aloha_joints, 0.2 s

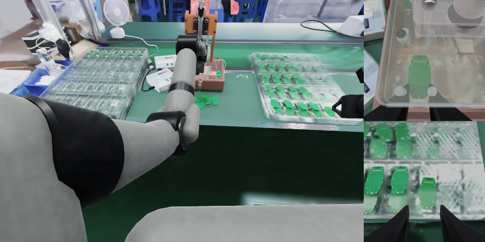R joints 7 26 38 -131 -7 80 -48, 499 -457 72, 70 -8 -71, -10 -99 2, 36. L joints -31 -27 4 -71 -13 62 2, 733 26 89, 70 -9 -71, -12 -99 1, 22. Torso joints 560. Base. Camera 63 60 483, 69 1 -72, -1 -100 -3
[-0.534, -0.463, 0.075, -1.240, -0.233, 1.078, 0.028, 0.25, 0.121, 0.460, 0.659, -2.288, -0.131, 1.401, -0.833, 0.40, 0.560, 0.000, 0.000, 0.000]

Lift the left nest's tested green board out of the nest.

[-0.534, -0.463, 0.075, -1.239, -0.233, 1.076, 0.028, 0.16, 0.126, 0.488, 0.659, -2.299, -0.113, 1.401, -0.867, 0.49, 0.560, 0.000, 0.000, 0.000]
